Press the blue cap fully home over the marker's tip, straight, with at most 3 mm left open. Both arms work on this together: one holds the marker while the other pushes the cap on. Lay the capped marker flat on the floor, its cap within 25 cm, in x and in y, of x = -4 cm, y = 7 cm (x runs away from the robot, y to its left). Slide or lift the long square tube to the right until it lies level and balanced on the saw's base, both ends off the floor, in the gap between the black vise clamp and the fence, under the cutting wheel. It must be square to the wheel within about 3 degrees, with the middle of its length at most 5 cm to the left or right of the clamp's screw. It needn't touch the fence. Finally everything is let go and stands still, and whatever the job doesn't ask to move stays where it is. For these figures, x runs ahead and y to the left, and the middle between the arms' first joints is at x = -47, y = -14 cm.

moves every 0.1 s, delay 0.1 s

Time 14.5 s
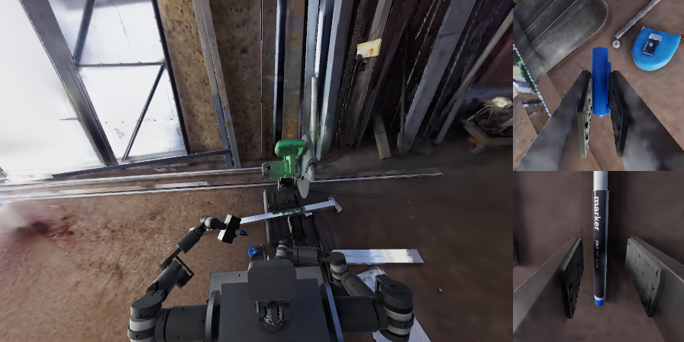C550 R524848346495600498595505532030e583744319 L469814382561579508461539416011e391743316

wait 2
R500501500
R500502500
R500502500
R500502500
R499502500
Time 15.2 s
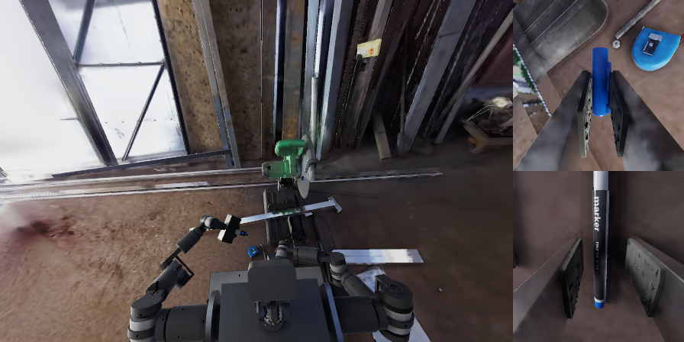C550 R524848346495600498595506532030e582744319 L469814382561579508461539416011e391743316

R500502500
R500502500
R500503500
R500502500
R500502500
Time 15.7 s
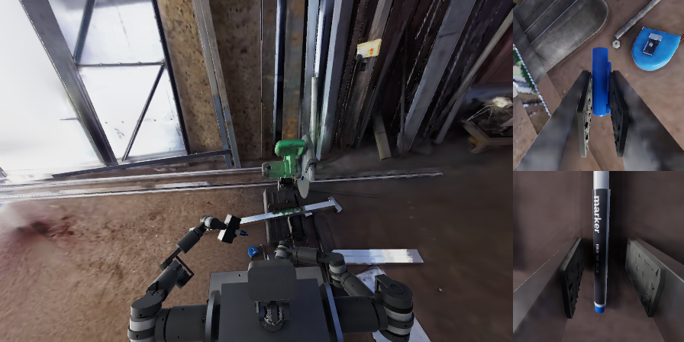C550 R524849346495600498595505532030e582744318 L469814382561579508461539416011e391743316

R500500500
R500500500
hold
R500500500
R500498500
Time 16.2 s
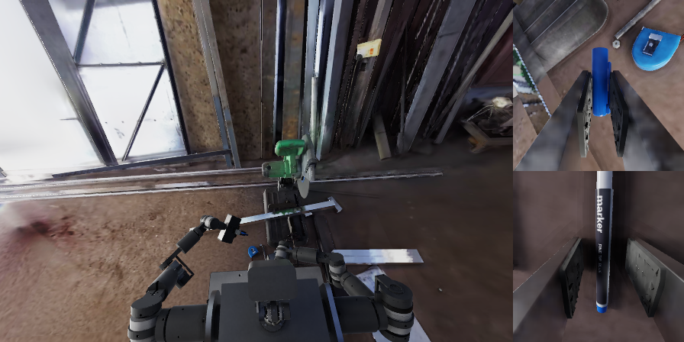C550 R523849346495600498595506532030e581744318 L469814382561579508461539416011e391743316

R501498500
hold
hold
R500500500500501500470
R500501500500500500470
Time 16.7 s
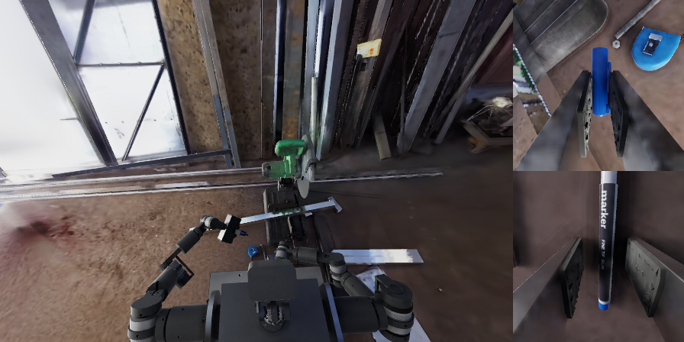C550 R523849345494600497594506532020e582744318 L469814382561579508461539416011e391743316

R500501500500500500492
R500501500500500500493
R500500500500500500493
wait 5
R498485499 L499491501500501500490
R496470499 L498481501501503499490
R494457500 L498476502505510496490
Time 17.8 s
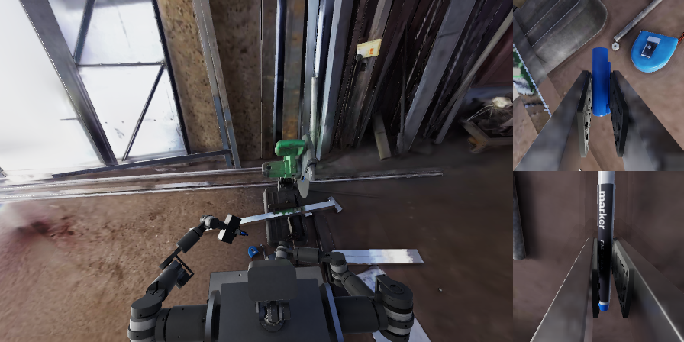C550 R522843344494600497594506532009e585743321 L470811381562578507460539417011e391742317

R494450500 L497475502509516493490
R488449501498500507493 L498474503509517492490
R482449500496500515493 L498475502509517492490
R474453500495501520493 L498474502510516491490
R467456501494501523493 L499474501511515490490
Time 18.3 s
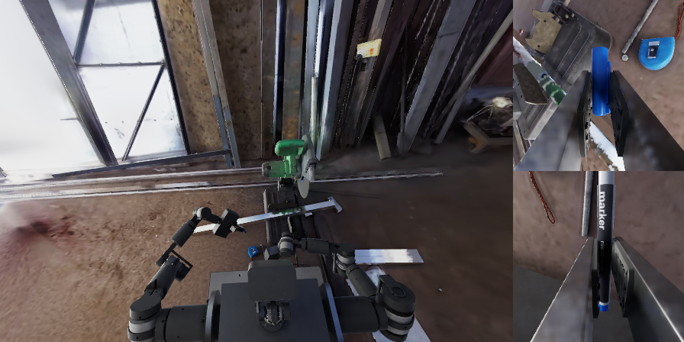C550 R514816344476597491592526531009e594738326 L468797382573568498443560444011e389737320

R464459501493501524493 L502474498511515490490
R462460501493501524493 L504475495511515491490
R463461501493501524493 L507479490512514490490
R465463500493501523493 L510483485512514490490
R470468500494501519493 L511491484508509493490
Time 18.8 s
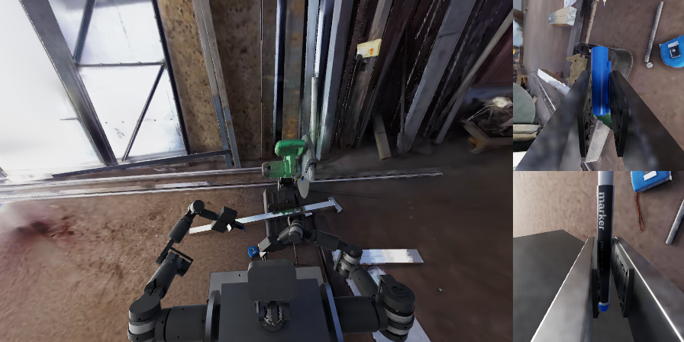C550 R495796344440577480573564524009e600739326 L470785379582557492443578474011e389735321

R475474501495501515493 L511497486504504496490e503515490
R481481500497500511493 L509499488502502498490e504513491
R486486499498500509493 L506500490
R493493499498500505493 L503501495
R499498500
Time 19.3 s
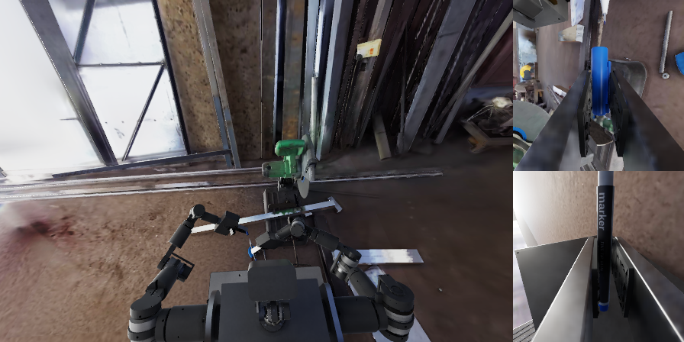C550 R485785344423559475557581518009e599742324 L476783373585552489447583483011e390740318

hold
hold
hold
hold
hold
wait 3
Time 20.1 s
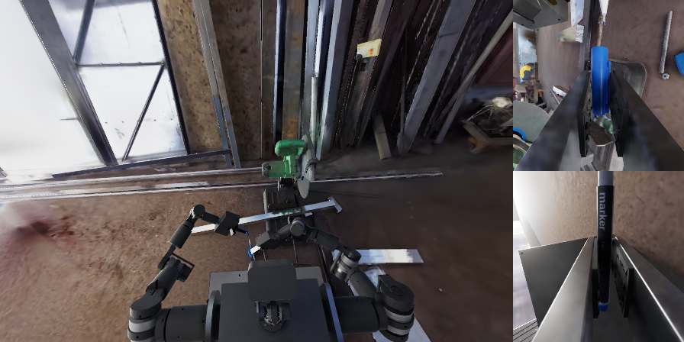C550 R485784344423559475556581517008e599742323 L476783373585552489447583483011e390741317

hold
hold
hold
hold
hold
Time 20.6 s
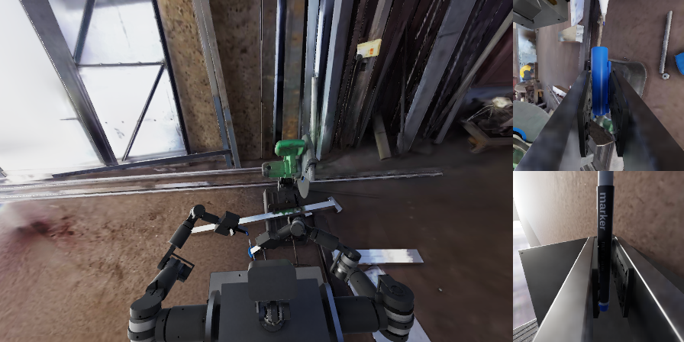C550 R485784344423558475556581517008e599742323 L476783373585552489447583483011e390741317

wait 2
L501502498
L502504495
L502503492
L502501491
L503500490
L503500489
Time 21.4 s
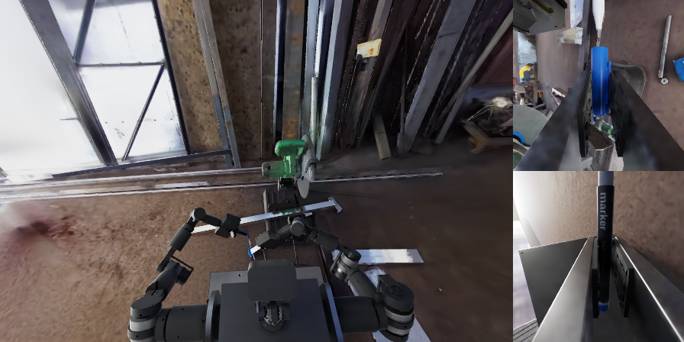C550 R485784344423558475556581517008e599742323 L477784369585552489447583483011e388743315

L503501488
L503501488
L503500488
L503500489
L502501489
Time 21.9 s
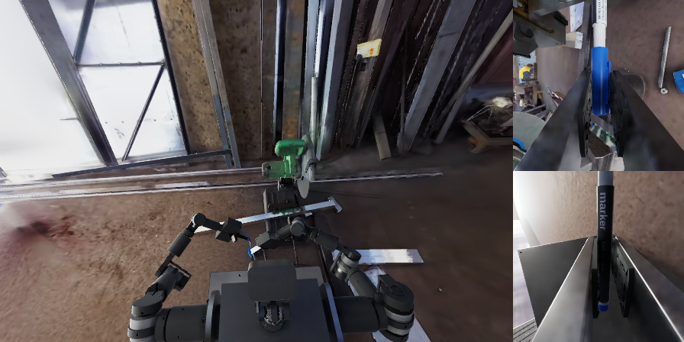C550 R485785343423559474556581518009e599742323 L479784363584552489446583483011e386747310

L502500489
L502500491e502507493
L502501493e503506494
L502501494
L501500495
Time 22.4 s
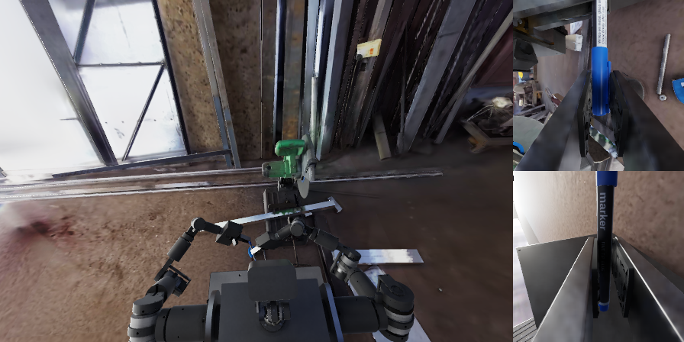C550 R485785343423559474556581518009e598742323 L480785359584553490446583482011e386750307

L501500497
hold
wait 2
R499500501500501500527
R499500501500501500527
R500500500501499500510
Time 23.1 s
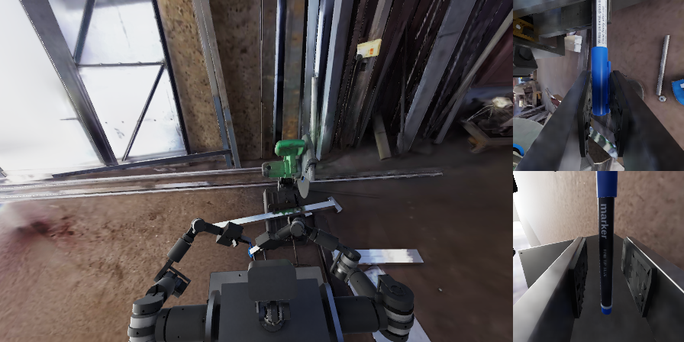C550 R484785343423559474556581516029e599742323 L480785358584553490446583483011e386751306

hold
hold
hold
R511492503
R523484506
R534478512
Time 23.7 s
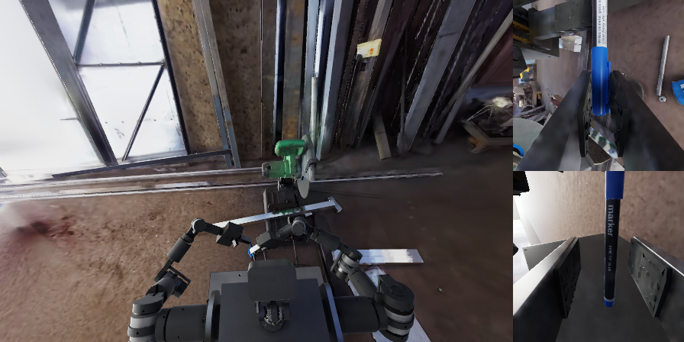C550 R489781345423558475556581517034e603741324 L480785358584553490446583483011e386751306

R541475517
R542480521500507495512
R541486523500513491512
R539491525500516489510
R537494525499519488508
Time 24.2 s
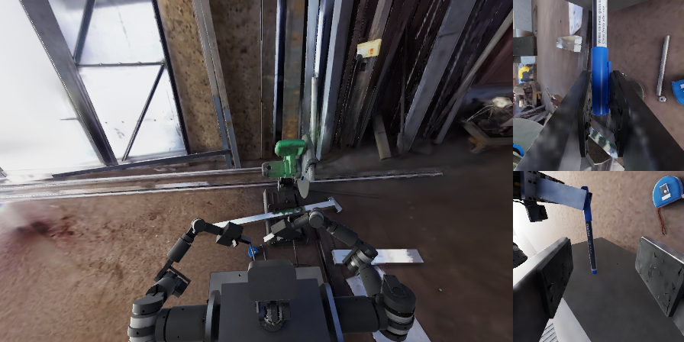C550 R508771355425565484564576508049e616736326 L480785358584553490446583483011e385750306

R535496525500520488510e515495497 L487506498498500502490
R535498527501521488508e510498497 L475512497496499504490
R534500528501521490509 L465516496492496510490
R534502528502521491507 L459519495488494516490
R534504528503522491509 L457522495488493518490
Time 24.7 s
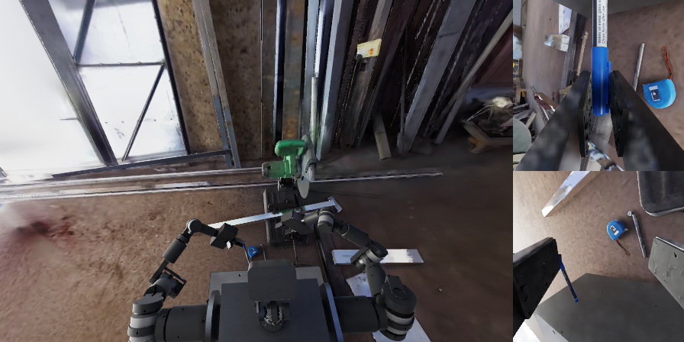C550 R526770370440579512577561479067e624733325 L469790355579560487439574472011e380749305

R534505527503522492508 L457522495488493519490
R534507526503523493509e499509494 L458525496489492519490
R534510525504523493507e496513493 L460526496490491518490e496497501
R533514524505522494506 L463530496490491518490e500500501
R533515524506522495505 L466534496491490519490
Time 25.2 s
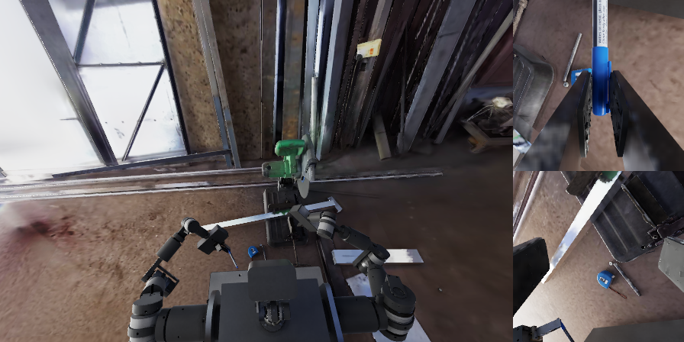C550 R545774386464584539568553450083e626735323 L447804352557580481425541447011e374745306

R532518522507522496500 L470538496492489519490
R531520521507522497500 L473540497493489519490
R530523520508522497500 L478541498494490518490
R530524519509522497500 L482543498495490517490
R528526518510521498500 L489540499498495510490
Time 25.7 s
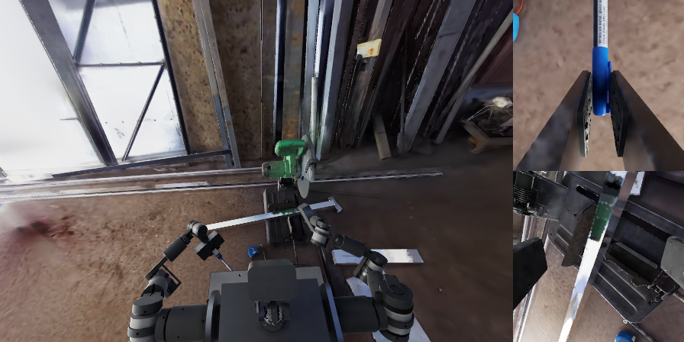C550 R562785399492579561545558432086e624742318 L431825349531592476431504428011e378746307

R527526518511521499500 L494537500
R525527518512520499500 L497531500
R524528518513519499500 L499525499
R519528516508512500500 L500516500
R514527515503504500500 L500509500
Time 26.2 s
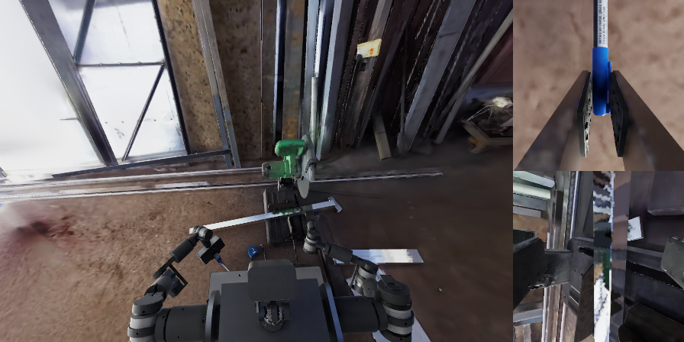C550 R576800410518564574518572433086e616750312 L429842349526593475433499426011e384748309

R509523512 L500505500
R504519509 L500503500
R501510505
R500502501
hold
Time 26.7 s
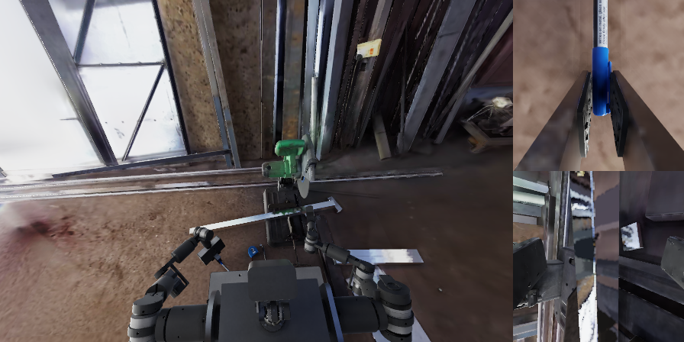C550 R580810415520563575516573434086e613751312 L429845348526593475433499426011e386749309

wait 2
R501505508 L500503500
R502511516 L500506500
R503512518 L500506500
R503513517 L500505500
R504513516 L500504501
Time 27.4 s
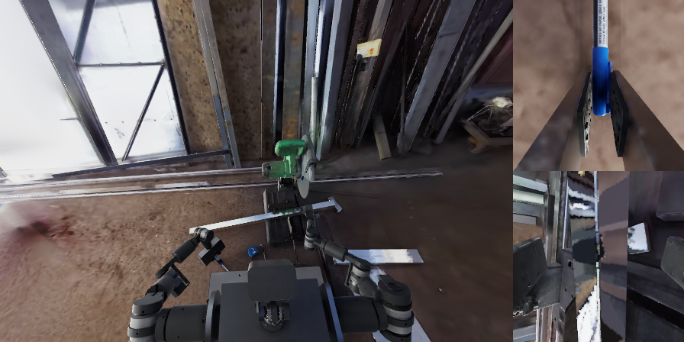C550 R581815421520563575516573434086e610750314 L429847348526593475433499426011e387749309

R504513516 L500502501
R504510513 L501501500500500500516
R501507510 L501500500500500500516
R500504505 L500500500500500500505
hold
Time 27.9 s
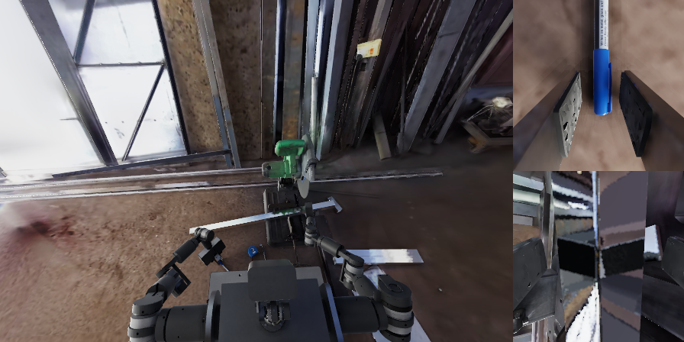C550 R583821428520563575516573434086e603748317 L429848348526593475433499426027e387749309

hold
hold
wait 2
R500500500500499500460 L497485503
R500500500500499500460 L494470506
R499500500500500500482 L486460505
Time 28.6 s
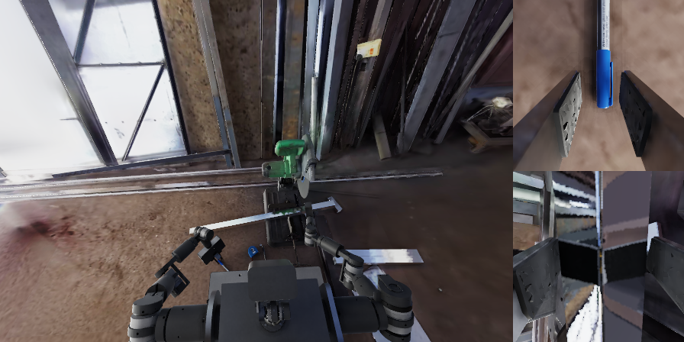C550 R582820428519563575517574434060e603748317 L428843349526593476432500426027e385748309

R500500500500500500490 L481453503
R500500500500500500490 L476453498500500500511
R500500500500500500490 L472455493500500500511
L471462490500500500511
L472469489500500500508
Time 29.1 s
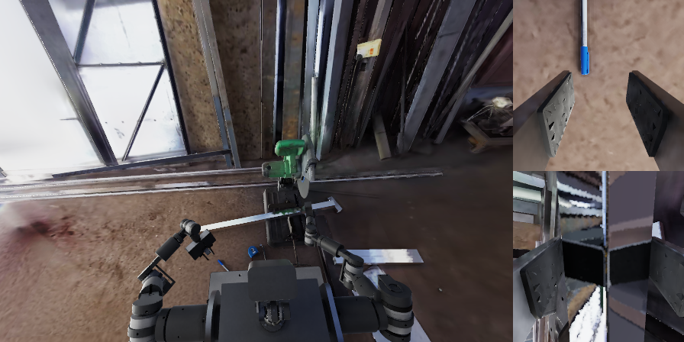C550 R581820428519563575517574434057e603748318 L417819349526594476432500426040e370742306

L477476490499500500507
L482480492499500500505
L491490496e494500494
L498498499e501504497
hold
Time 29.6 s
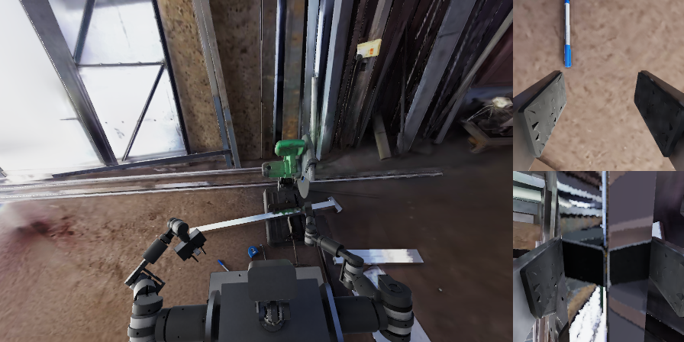C550 R581820428519563575517574434057e603748318 L408808345526593475433500426049e362738301

hold
hold
R500497501
R501495500
R501495500
R501495500500500499490
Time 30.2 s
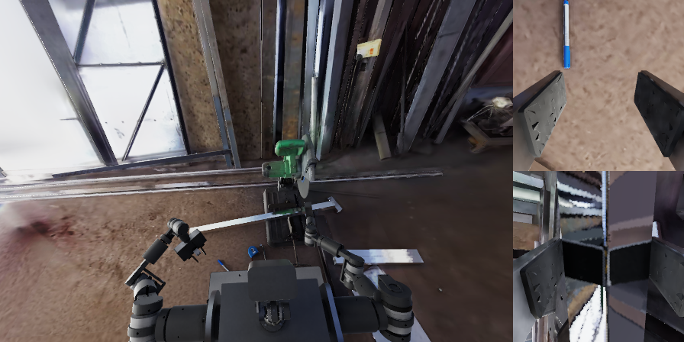C550 R581820427519564575517573434057e604748317 L408809344526593475433499426049e362739301

R504496500
R508497501
R512497501500501499490
R516496501
R520495500500501499490
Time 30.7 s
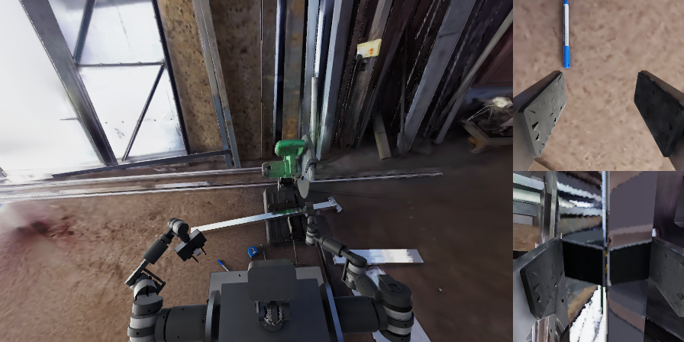C550 R584819427520564575517573434057e607747317 L408809344526593475433499426049e362739301

R523494500501502499490
R526493500
R528493500500502499490
R530497500
R530500501501502500490
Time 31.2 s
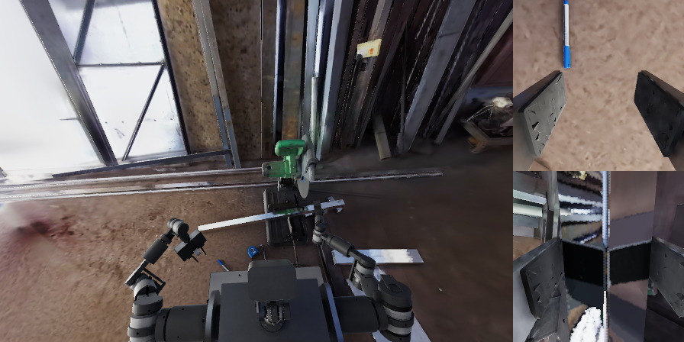C550 R598816428522563574517572433057e615747316 L408809344526593475433499426049e362739301

R531508500501503503490
R530515499500503506490
R531517499500503506490
R531517499500503506490
R529517499500503506490
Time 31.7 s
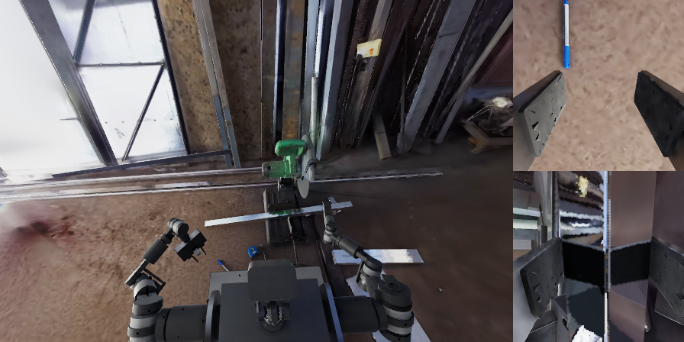C550 R613822429520564574511573433057e621747314 L408809344526593475433499426049e362739301

R527514499500502505490
R525510499500502503490
R524507499501502502490
R520504499
R517502499
